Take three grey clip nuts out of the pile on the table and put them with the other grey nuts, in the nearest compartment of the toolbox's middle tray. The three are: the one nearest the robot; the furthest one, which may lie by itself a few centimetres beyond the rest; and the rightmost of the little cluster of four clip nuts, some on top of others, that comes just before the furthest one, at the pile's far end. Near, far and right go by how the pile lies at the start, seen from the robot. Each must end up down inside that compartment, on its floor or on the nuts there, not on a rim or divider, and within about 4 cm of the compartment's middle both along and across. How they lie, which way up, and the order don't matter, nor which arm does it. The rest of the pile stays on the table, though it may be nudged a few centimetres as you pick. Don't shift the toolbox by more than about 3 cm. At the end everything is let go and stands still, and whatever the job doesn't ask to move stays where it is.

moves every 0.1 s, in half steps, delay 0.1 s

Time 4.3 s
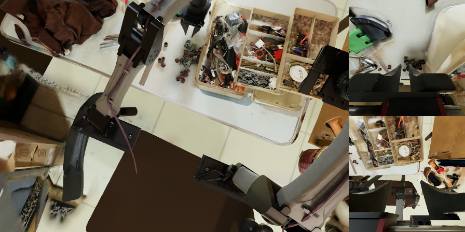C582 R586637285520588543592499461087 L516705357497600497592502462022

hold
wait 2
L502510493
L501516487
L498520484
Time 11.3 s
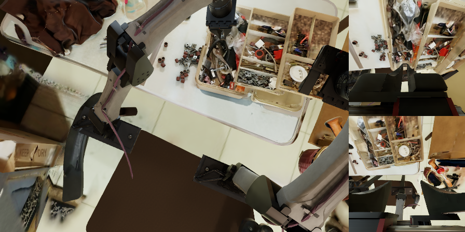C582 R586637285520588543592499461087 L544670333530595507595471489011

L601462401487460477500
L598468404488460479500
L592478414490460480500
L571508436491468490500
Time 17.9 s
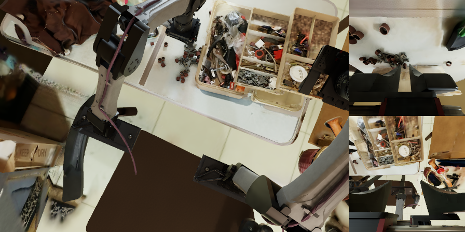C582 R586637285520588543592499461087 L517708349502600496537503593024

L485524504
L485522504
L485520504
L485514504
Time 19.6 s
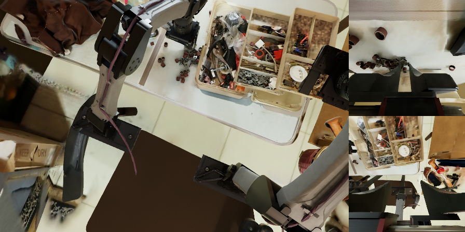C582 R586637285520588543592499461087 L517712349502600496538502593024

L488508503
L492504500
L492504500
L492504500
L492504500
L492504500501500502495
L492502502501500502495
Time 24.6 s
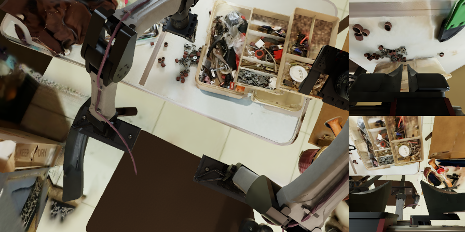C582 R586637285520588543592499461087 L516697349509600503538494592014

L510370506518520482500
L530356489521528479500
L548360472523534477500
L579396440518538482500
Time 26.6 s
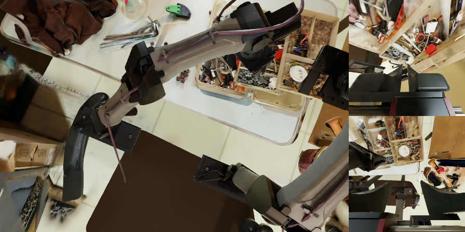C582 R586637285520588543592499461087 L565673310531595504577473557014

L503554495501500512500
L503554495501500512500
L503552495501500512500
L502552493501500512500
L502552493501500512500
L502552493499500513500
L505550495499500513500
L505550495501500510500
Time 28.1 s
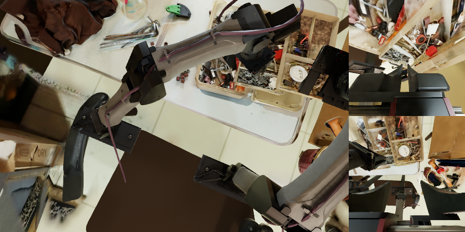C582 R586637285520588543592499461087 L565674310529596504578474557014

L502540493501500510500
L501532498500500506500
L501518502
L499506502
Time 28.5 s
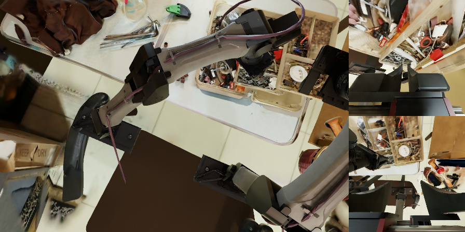C582 R586637285520588543592499461087 L565679309526597504579477557014

L499504502
hold
hold
hold
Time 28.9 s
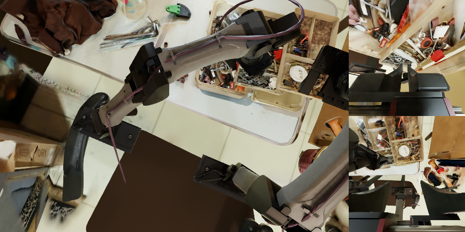C582 R586637285520588543592499461087 L565680309525597504579477557014

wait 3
L501496502
L499496502
L501500502
L501506502501500502500
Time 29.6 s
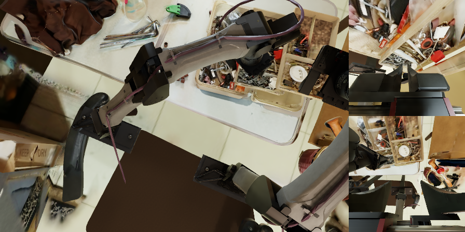C582 R586637285520588543592499461087 L565680309525597504579477557014

L499504502501500502514
L501502502501500502511
L500500500501500502507
L500498500
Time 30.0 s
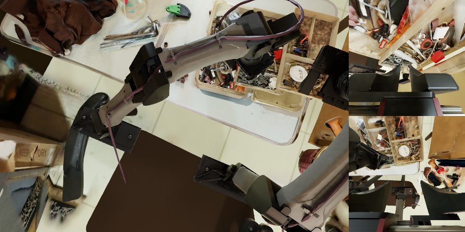C582 R586637285520588543592499461087 L565680310525597504579477557026

L500478500501500496500
L502456499502500491500
L463432515505506488500
L429406528506512484500
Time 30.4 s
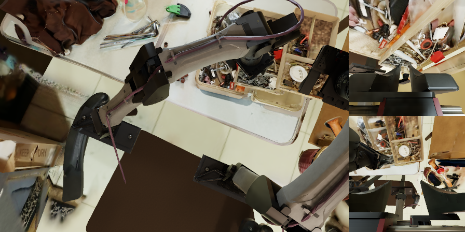C582 R586637285520588543592499461087 L564680309525597504579477557026

L385410541507522488500
L366426556507530490500
L355458553505538496500
L355482545505542503500
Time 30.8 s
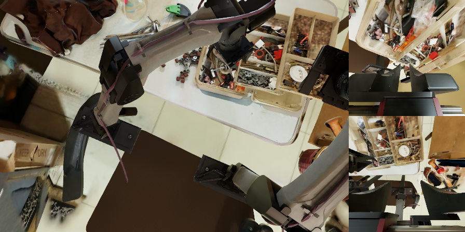C582 R586637285520588543592499461087 L543671319526596506582475551026

L356488543505546503500
L356486541505548503500
L363508537504548505500
L372534532504548507500
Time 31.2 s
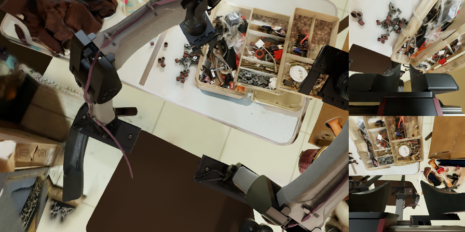C582 R586637285520588543592499461087 L520673329522598503591479537026

L417578515498548509495
L460604507498548509495
L498608494496538507500
L511612487490526509500
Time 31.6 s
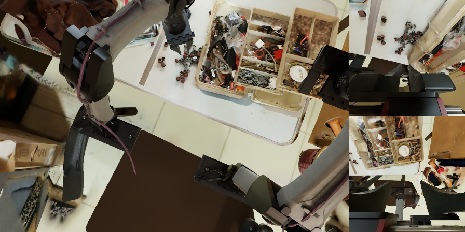C582 R586637285520588543592499461087 L510688332516599499597485519021

L512594484490516507500
L516574483493510504500
L513548488494506502500
L509534489494504502500
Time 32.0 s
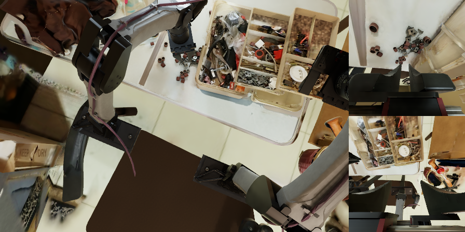C582 R586637285520588543592499461087 L511701330513599495598488515021

L506518492
L504510493
L504506493
L505506495
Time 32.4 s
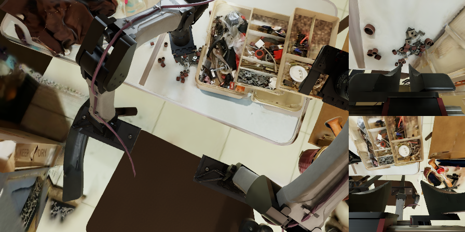C582 R586637285520588543592499461087 L512704330512599494598489514021

L505504495
L507504494
L505504495
L505504495
L505504495
L505504495
L505504495
L505504495
L505502496
L503500497
hold
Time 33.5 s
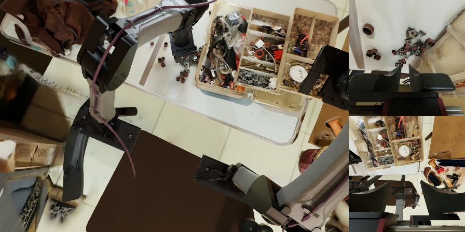C582 R586637285520588543592499461087 L512705329511599493599490514021

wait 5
L506502498
L506508498
L506514498
L503520497
L501524496
L500526494
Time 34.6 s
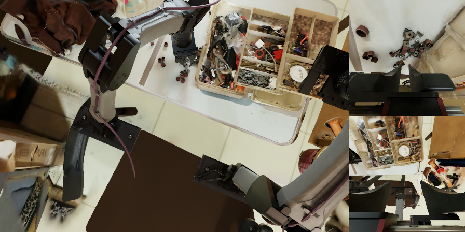C582 R586637285520588543592499461087 L513707330512599494599489513021

L500526494
L500528494
L500526492
L499524490
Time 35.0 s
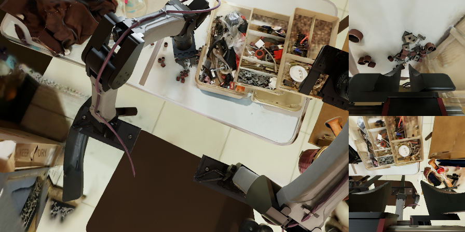C582 R586637285520588543592499461087 L514711329512599494599489512021

L498516492
L499508496
L499506496
L499506496
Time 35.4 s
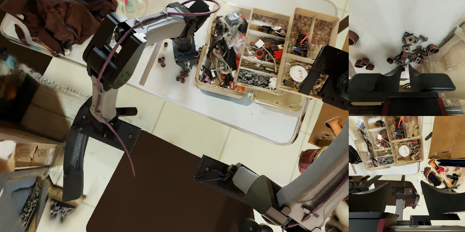C582 R586637285520588543592499461087 L514712329512599493599489512021

L499506496
L499506496
L499508496
L499506496
L499506496
L499506496
L499506496
L499506496
L499506496
L499506496499498502495
L499506496499498502495
L499504496500498500493
L498504499500498500494
L498502499501498502494
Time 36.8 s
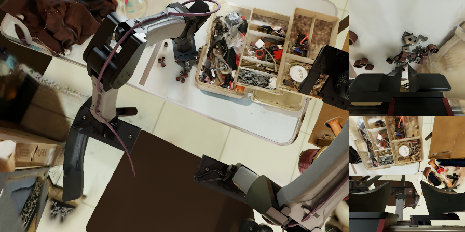C582 R586637285520588543592499461087 L514713328512599493599488512014

L498500499501498502495
L498498499501498502495
L498496501502498499495
L502478506505498496506
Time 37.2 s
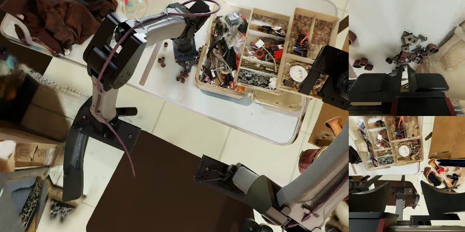C582 R586637285520588543592499461087 L514713328513599493599488512013

L503460512510500491500
L499432513513500488500
L494406514516500483500
L485392515515500481500
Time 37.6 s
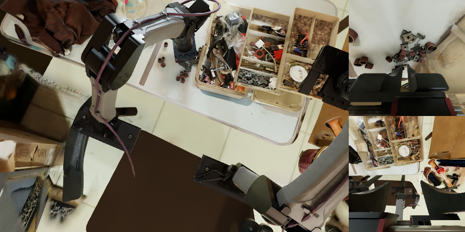C582 R586637285520588543592499461087 L515710329515599496598486512013

L477396508514500484500
L477426508509500489500
L482448509508500492500
L487482506501500498500
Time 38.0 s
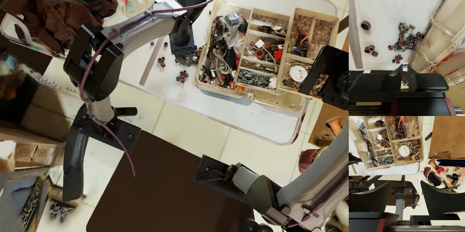C582 R586637285520588543592499461087 L514697329522598501597478510013

L487502504496500501500
L487500506
L487500506
L487498506
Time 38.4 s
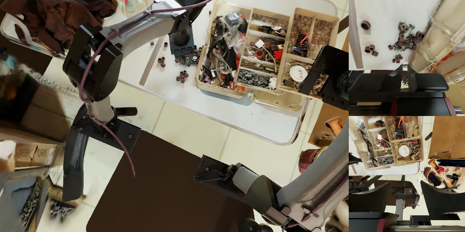C582 R586637285520588543592499461087 L513698329522598500597478510013

L487496506
L488496508
L488496508
L488496508
L488496508
L487496506
L491496507
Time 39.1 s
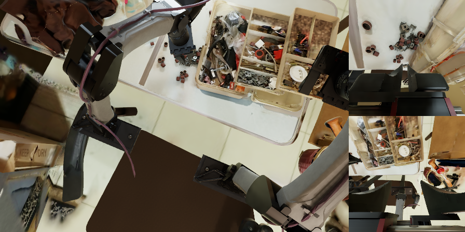C582 R586637285520588543592499461087 L512698329521598499597479511013

L497496503
L499496502
L499496502
L499496502
L499496502
L499496502
L499496502
L501496502
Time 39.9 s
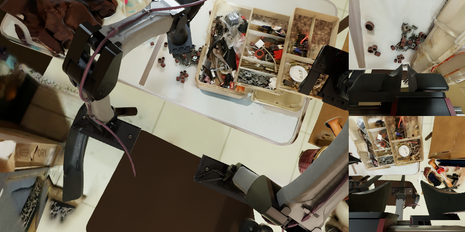C582 R586637285520588543592499461087 L512698330521598499597479511013

L501496502
L501496502
L501474502503500497500
L501452502505498495500
L507400504511498487500
L518348512519496478500
L552322506525494470500
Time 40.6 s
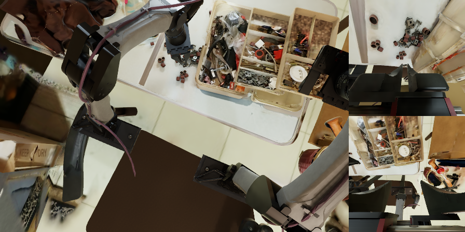C582 R586637285520588543592499461087 L510690328520598497597481511013

L579326494522492469500
L612374469514492475500
L637414449507492481500
L652456443501488489500
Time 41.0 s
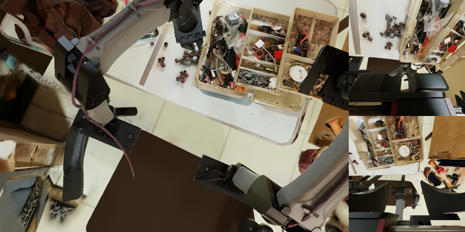C582 R586637285520588543592499461087 L526666324534594506593465508013

L653486446496484495500
L649502452498482499500
L647502452499480498500
L625518463501482502500
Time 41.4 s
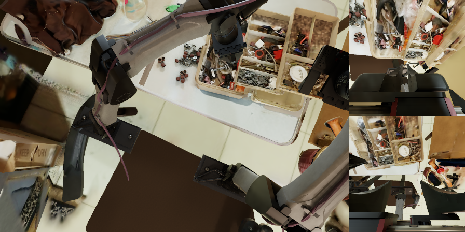C582 R586637285520588543592499461087 L551666315535594504593465511013

L603536469501484504500
L563554486500486508500
L532558497501488510500
L515540502504490507500
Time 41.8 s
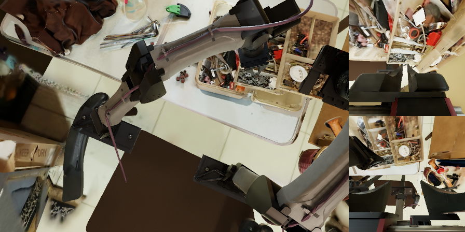C582 R586637285520588543592499461087 L562674310531595502594469515013

L511526503505494505500
L510516499505496503500
L508514498505496503500
L507510496505496503500
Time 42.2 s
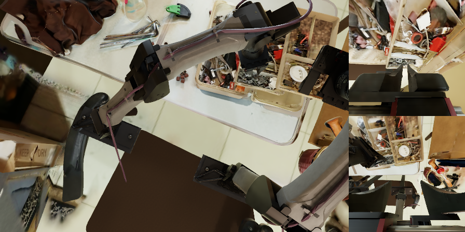C582 R586637285520588543592499461087 L563678311528596503594472517013

L507506496
L507506496
L507506496
L507506496
L509506495
L509506495
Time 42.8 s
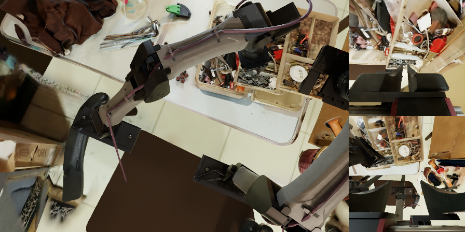C582 R586637285520588543592499461087 L563678311528596504594472517013

L507504496
L506500498
L506500498
L506500498
L506500498
L506498498
L506500498
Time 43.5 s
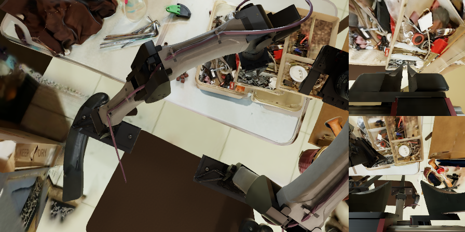C582 R586637285520588543592499461087 L563679311527596504595473518013

L506498498
L506498498
L506498498
L506498498
L506504498
L506508498
L504508499500500500514
L499508496501500502512
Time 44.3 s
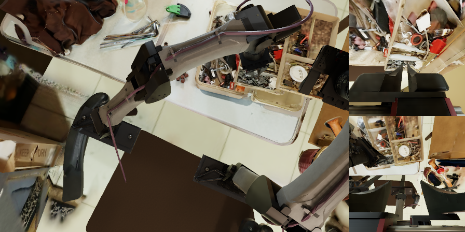C582 R586637285520588543592499461087 L564679311528596505594472518017

L501504496501500502508
L499502496
L499476496503500495500
L496452495506500490500
